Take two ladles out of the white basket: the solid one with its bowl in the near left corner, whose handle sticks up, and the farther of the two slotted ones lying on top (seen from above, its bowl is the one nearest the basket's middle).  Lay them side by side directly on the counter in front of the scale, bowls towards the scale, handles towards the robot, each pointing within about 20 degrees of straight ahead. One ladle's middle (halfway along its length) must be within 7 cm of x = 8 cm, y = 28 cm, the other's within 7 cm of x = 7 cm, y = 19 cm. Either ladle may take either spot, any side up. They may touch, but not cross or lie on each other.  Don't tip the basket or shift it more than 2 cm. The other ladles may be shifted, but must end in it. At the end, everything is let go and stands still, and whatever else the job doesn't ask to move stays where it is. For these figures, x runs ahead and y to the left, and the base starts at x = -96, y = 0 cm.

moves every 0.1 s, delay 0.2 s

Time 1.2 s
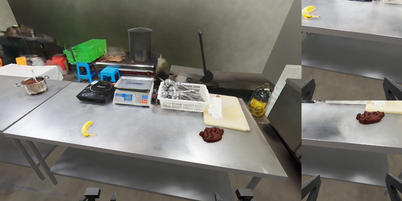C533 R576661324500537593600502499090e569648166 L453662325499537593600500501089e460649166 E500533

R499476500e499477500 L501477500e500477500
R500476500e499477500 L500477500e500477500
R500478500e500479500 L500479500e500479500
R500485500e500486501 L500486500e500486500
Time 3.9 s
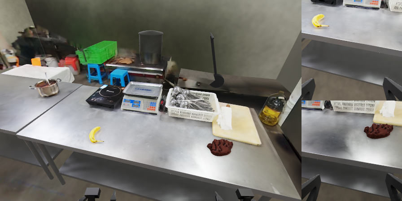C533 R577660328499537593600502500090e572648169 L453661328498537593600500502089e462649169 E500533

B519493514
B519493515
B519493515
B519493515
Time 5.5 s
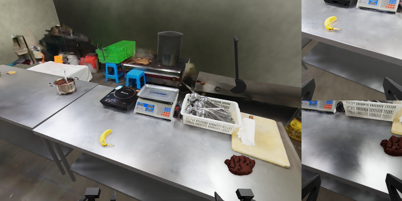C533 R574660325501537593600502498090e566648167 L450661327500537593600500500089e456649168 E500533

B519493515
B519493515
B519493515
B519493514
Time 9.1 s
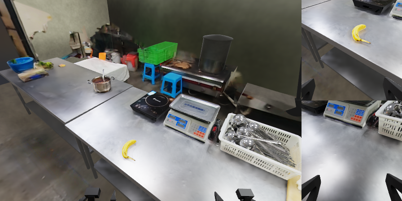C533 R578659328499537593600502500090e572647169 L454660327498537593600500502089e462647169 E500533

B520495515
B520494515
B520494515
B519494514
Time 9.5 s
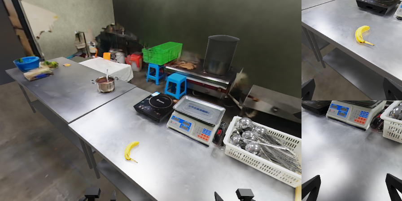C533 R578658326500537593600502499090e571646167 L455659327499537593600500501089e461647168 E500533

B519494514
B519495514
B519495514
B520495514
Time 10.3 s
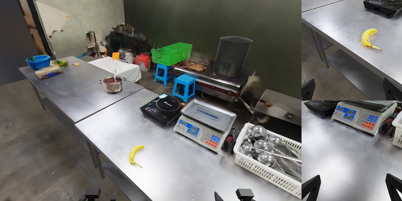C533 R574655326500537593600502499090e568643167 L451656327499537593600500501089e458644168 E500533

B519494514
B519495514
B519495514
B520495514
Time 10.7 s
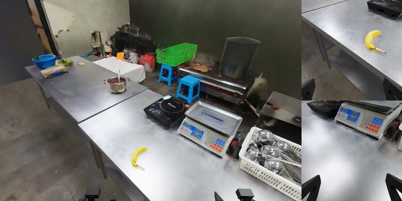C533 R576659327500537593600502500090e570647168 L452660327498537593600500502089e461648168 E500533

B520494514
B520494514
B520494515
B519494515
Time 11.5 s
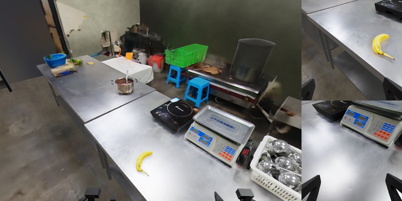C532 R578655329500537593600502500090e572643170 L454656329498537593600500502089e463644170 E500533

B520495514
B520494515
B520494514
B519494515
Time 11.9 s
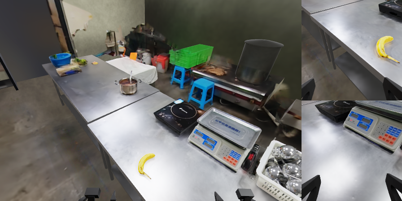C533 R575659327500537593600502500090e570648168 L452661327498537593600500502089e460648168 E500533

B515496510
B510497506
B505499503
hold
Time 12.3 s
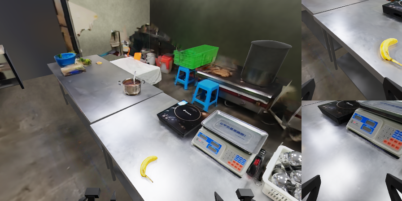C534 R577659326500537593600502500090e571647166 L453660326499537593600500502089e461648167 E500533

hold
hold
E268584
E268584
E299545
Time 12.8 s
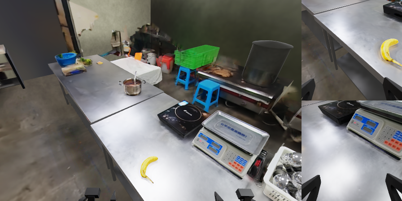C534 R577659325500537593600502499090e570647166 L453660325499537593600500501089e461648166 E489537

E371502
E443500
E491500
hold
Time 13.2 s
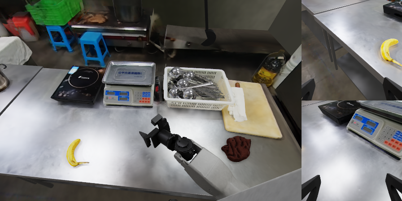C550 R496655340434537565571502571090e605643224 L409656252433537564569500572089e528644146 E454550

hold
R504497504500499499500
R509496508500497499500
R518492517501494498500
R525489523501492496500
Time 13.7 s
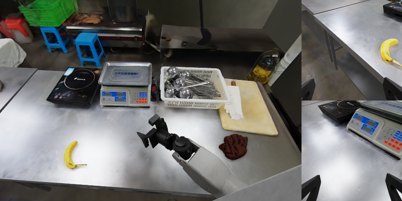C550 R494655341431537562567502574090e607643230 L408656249431537562567500574089e530644147 E453550

R520491518502495496500
R518491517502494497500
R519492516500492497500
R527489524501492496500
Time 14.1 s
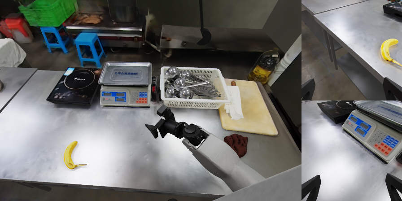C550 R501651348427539556561499579090e615642240 L408656249431537562567500574089e530644147 E453550

R531488529502492495500
R526490523501490496500
R527492522501491495500
R528491524501491495500
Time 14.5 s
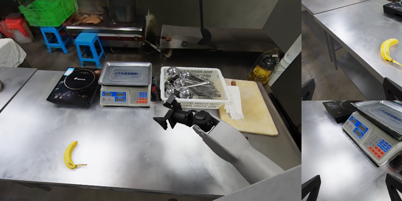C550 R512647358422541548550495586090e624639251 L408656249431537562567500574089e530644147 E453550

R528490525501491495500
R527490525501491495500
R526490524501492496500
R526490524501492496500
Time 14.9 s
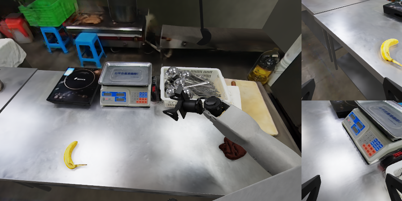C550 R522643368420546539539492592090e634632263 L408656249431537562567500574089e530644147 E453550

R527491524501491496500
R528491525501491495500
R528491526502491495500
R527491526502491496500
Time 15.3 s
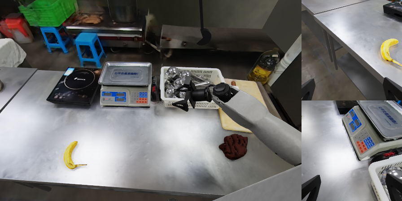C550 R533640377418550529528489596090e642625275 L408656249431537562567500574089e530644147 E453550

R527493526501492496494
R528496526501492496494
R528496526501491496500
R528497526501491495494
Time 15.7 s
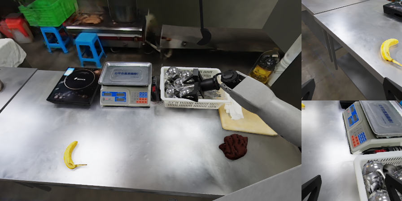C550 R543638387418553520515486598084e647616285 L408656249431537562567500574089e530644147 E453550

R529497527501492495494
R528496527501491496500e501484526
R528497527501492496493e499485526
R528498528501492496493
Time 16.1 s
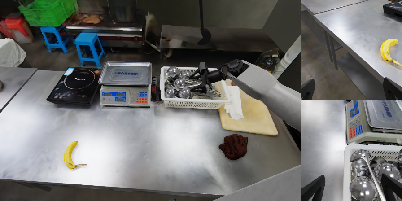C550 R554638396419558509501486599078e649609295 L408656249431537562567500574089e530644147 E453550

R527496529502491496495
R527494529502491496493
R528495529502492496493
R525496526501492496500
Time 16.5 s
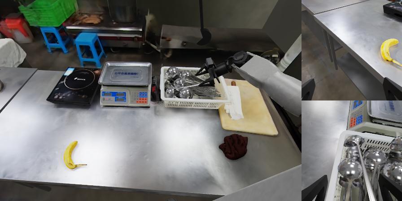C550 R566638406422562501489484598067e648603305 L408656249431537562567500574089e530644147 E453550

R516497518500495497500
R512495516501496498495
R511495513501495499495
R513497513501496498500
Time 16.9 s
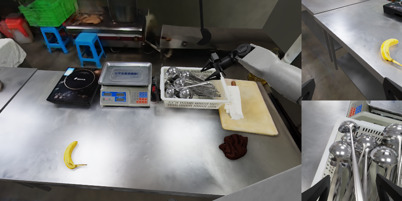C550 R573637414424565495480484597062e647597313 L408656249431537562567500574089e530644147 E453550

R511495512501497499500
R507496509501497499500
R504497507
R504497506500498499500
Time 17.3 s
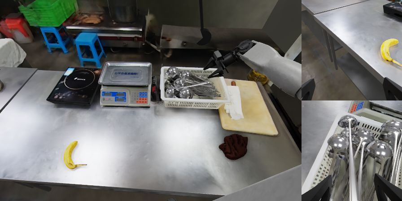C550 R578638418426567492475484595058e645594318 L408656249431537562567500574089e530644147 E453550

R505497506
R505496506500498499500
R505496506e501486508
R503496505e502486507
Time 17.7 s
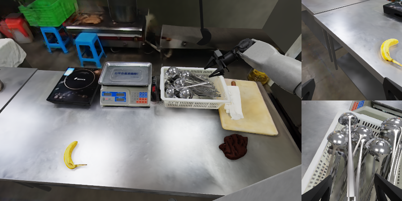C550 R580638420427568490473485595058e645592320 L408656249431537562567500574089e530644147 E453550

R502496503
R501498501
hold
hold
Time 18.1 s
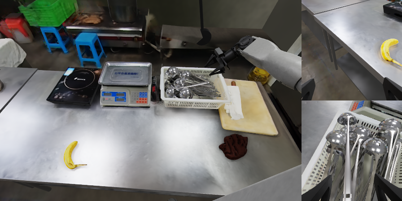C550 R580636421427568489471484595058e645589322 L408656249431537562567500574089e530644147 E453550

hold
R498508499500499499494
R496516499499499499494
R494527498498500498487
R491528501498501498491
R492519501499500498495
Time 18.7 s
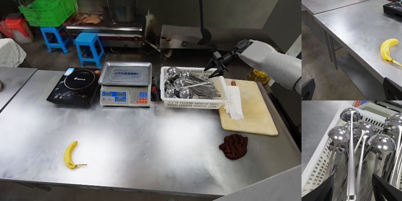C550 R580645420429569487471487595048e644590323 L408656249431537562567500574089e530644147 E453550

R491518502499499498492
R490522504499500498492
R491518503499500499495
R491512503500500500500
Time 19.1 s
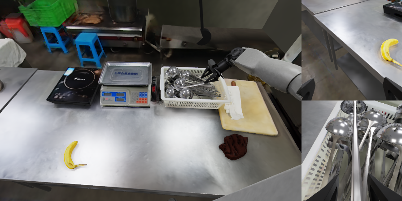C550 R576656419431571485470492595034e641592325 L408656249431537562567500574089e530644147 E453550

R490514503
R487518499
R486513499
R489509500
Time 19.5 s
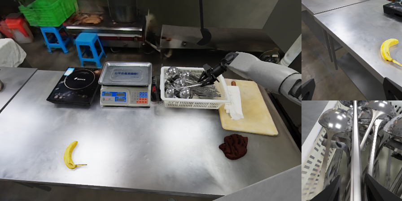C550 R573663419432572485470492595034e637594327 L408656249431537562567500574089e530644147 E453550

R492506500
R495502501
R498500500
R499499500499500500466
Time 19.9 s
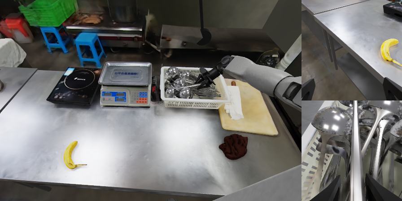C550 R570666419431571485470492595034e635597327 L408656249431537562567500574089e530644147 E453550

R500499500499500499466
R499499501500500500480
R500499499500500500485
R500499499500500500485
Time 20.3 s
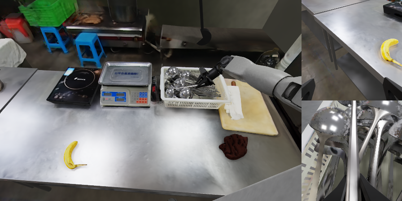C550 R570666419431571485471491595016e635597327 L408656249431537562567500574089e530644147 E453550

R500500499500500500485
R500493500
R500487500
R500474499500501501490
R499467497499502502490
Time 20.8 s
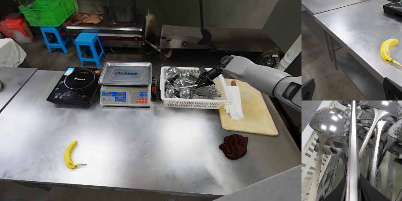C550 R570665419431571486471491595016e636596326 L408656249431537562567500574089e530644147 E453550

R499463495499503504490
R499472492499503504490
R499473487498505506490
R499482489498505505490
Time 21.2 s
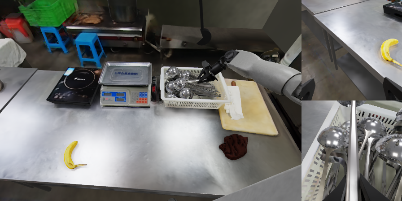C550 R569651419427568489475490596016e641593323 L408656249431537562567500574089e530644147 E453550

R500486487497505505490
R500486488497504505490
R498483494499503505490
R499494497
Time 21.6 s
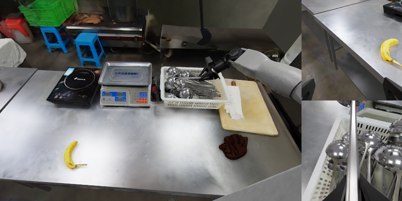C550 R569644415422562491482492598016e645594319 L408656249431537562567500574089e530644147 E453550

R499498499
R499496500
R498496500
R499496501
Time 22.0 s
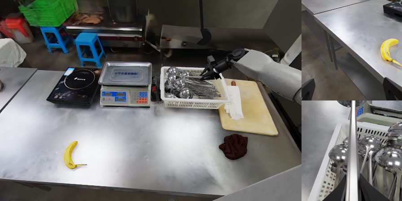C550 R569644414422562491483492598016e646595316 L408656249431537562567500574089e530644147 E453550

R499496501
R500497501
hold
hold
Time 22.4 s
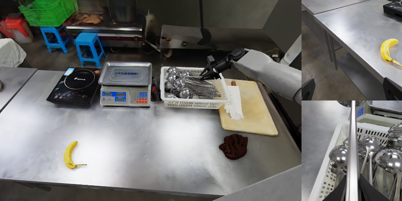C550 R569644413421561491483492598016e646595316 L408656249431537562567500574089e530644147 E453550

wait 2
R496499497500502500490
R492500493500504500490
R482501485500508501490
R478508475499512501490
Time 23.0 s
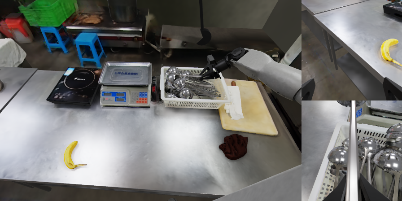C550 R567641414421561494486491599016e647596314 L408656249431537562567500574089e530644147 E453550

R474511469499514501490
R474511467499513501490
R477508473499511501490
R477504476500512502490e496525467
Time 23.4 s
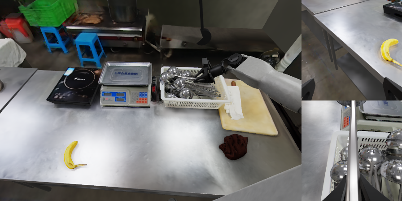C550 R557645405420560509505491599016e649603304 L408656249431537562567500574089e530644147 E453550

R475503476500513502490e492529465
R474501475500511502490
R474503475500512502490
R474505475500513501490
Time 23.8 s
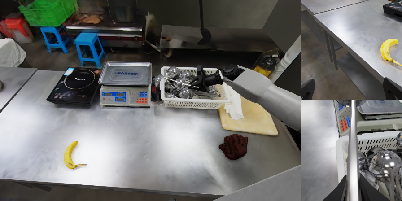C550 R549646396422558523523492597016e648612291 L408656249431537562567500574089e530644147 E453550

R475501477500511502490
R474501476500511503490
R473503476500513502490
R474501477500512502490
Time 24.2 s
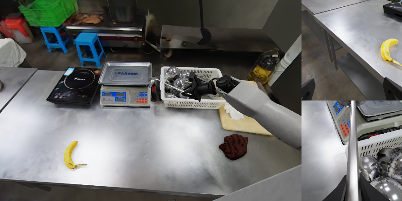C550 R540649388427558536540493592016e644621280 L408656249431537562567500574089e530644147 E453550

R473504476500511503490
R474506477501513502490
R475505479501513502490
R472508476500511503490
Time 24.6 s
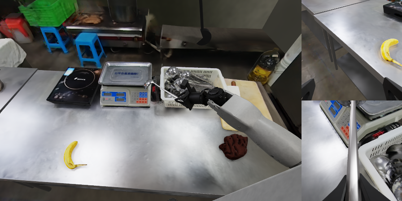C550 R532651380434556550556492582016e635631268 L408656249431537562567500574089e530644147 E453550

R474510479500512502490
R476510481500513502490
R474511479500513502490
R472513478501513503490e464513468
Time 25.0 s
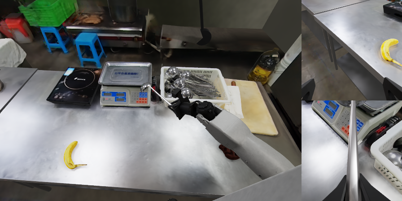C550 R523657371443556560569494572016e622640255 L408656249431537562567500574089e530644147 E453550

R473514478500512503490e465510469
R474514479500512502490
R476513482501513502490
R474513480501513503490
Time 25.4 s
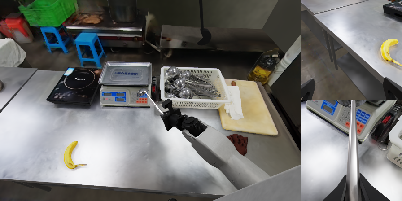C550 R513664362454556569581495559016e608645241 L408656249431537562567500574089e530644147 E453550

R471516477499512503490
R474516479500514502490e467501477
R473514480500513502490e473500484
R473516482501510502490
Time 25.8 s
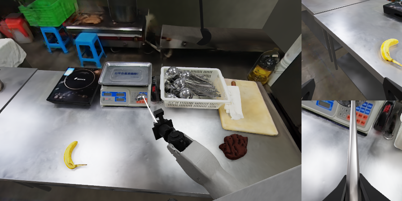C550 R505672353468555577591496541016e594647230 L408656249431537562567500574089e530644147 E453550

R478519486501511502490
R480518487500510502490e482500497
R478522487500508502490e488502506
R481523493501507501490
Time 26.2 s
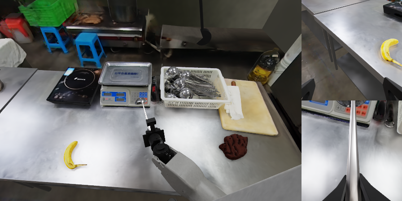C550 R497680346479554581596498526016e584648225 L408656249431537562567500574089e530644147 E453550

R491519501502507499490
R490516498501505500490e493502508
R489512497501503501490e499502511
R492511500
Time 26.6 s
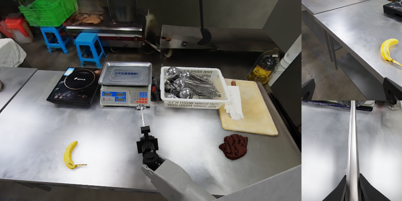C550 R492689344486554583598499518016e580648226 L408656249431537562567500574089e530644147 E453550

R499508505502502499490
R499503503
R497501501
R498501501e504500506
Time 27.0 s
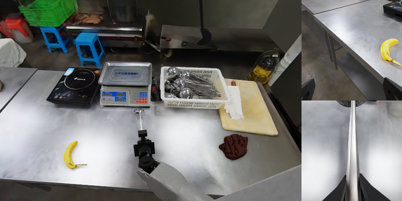C550 R490695343487555583599499516016e579649228 L408656249431537562567500574089e530644147 E453550

R498503501e504500507
R497503501
R499502502
R499501502
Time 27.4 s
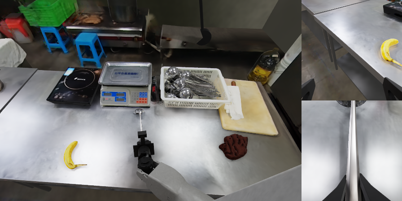C550 R489697343487554583599500516016e579649229 L408656249431537562567500574089e530644147 E453550

hold
hold
R499499501501500500523
R499499501501500500523
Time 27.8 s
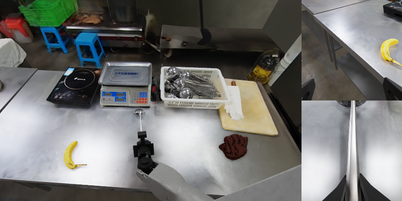C550 R489697343487554583599500515016e579650230 L408656249431537562567500574089e530644147 E453550

R499499500500500500520
hold
hold
hold
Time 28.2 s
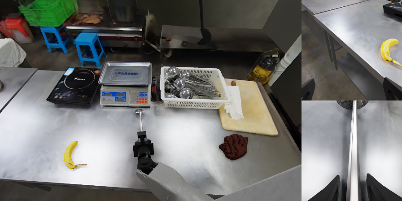C550 R489697343487553584599500515037e579650230 L408656249431537562567500574089e530644147 E453550

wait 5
R500494501
R500489502
R503479505500498500500
R506469509501497500500
R516462517502494499500
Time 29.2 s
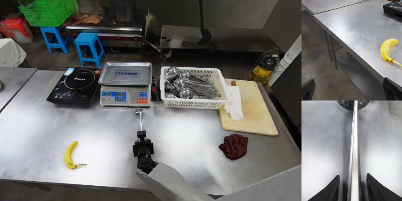C550 R488694343486554583599500517037e580650231 L408656249431537562567500574089e530644147 E453550

R524461523502491499500
R536464528502487498500
R541466531502485498500
R541469531502484498500
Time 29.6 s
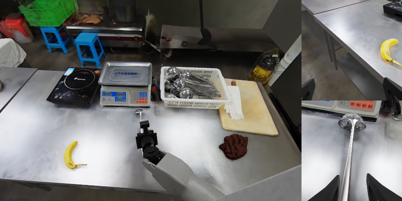C550 R494679352476553581596500528037e589649236 L408656249431537562567500574089e530644147 E453550

R529478521502489498500
R528477521502488498500
R531474523501485498500
R539467530501482498500
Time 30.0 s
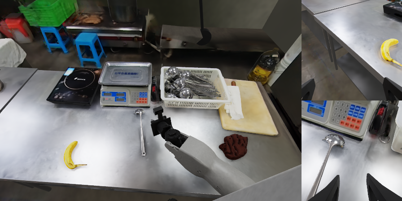C550 R506670362463552577590499544037e608646249 L408656249431537562567500574089e530644147 E453550

R550463538503482496500e567466548
R546463535502480497500e567459549
R545462534502479497500e567452549
R548461536502478497500e565445550
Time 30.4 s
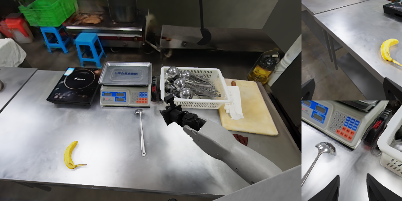C550 R519660373448552568579498561037e625638261 L408656249431537562567500574089e530644147 E453550

R546464536502480497500e557446545
R542468534502481497500e547450540
R538474530502483497500e537456534
R524485518502490497500e520474519
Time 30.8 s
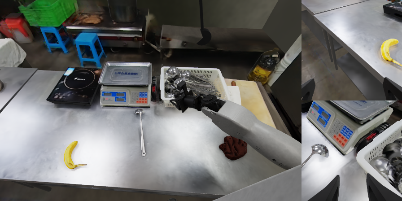C550 R532648383434552555562496578037e641625274 L408656249431537562567500574089e530644147 E453550

R519493515501492498500
R519498513499490499500
R528493525501489498500
R532493531502490497500e507482521
